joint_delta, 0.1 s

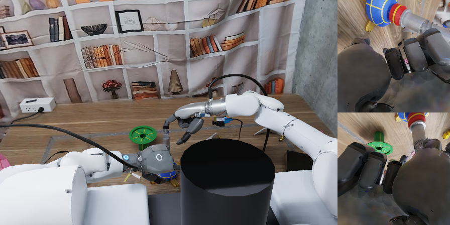R joints -22 -42 -41 -83 -14 34 37, 517 -20 165, -27 43 -86, -79 -61 -5, 44, tips -35 -146 229, -32 -197 229, -7 -148 128, 12 -151 122, 32 -151 116. L joints 32 63 55 -119 78 -18 6, 418 5 89, 42 -21 -88, 35 -86 36, 37, tips -43 145 232, -44 192 232, -12 147 136, 10 150 133, 29 151 125. Camera -204 71 813, 80 -8 -59, -10 -99 0

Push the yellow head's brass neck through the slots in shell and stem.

R500500500500500500500503i500501500 L522572474459454522504488t503506498i503492498
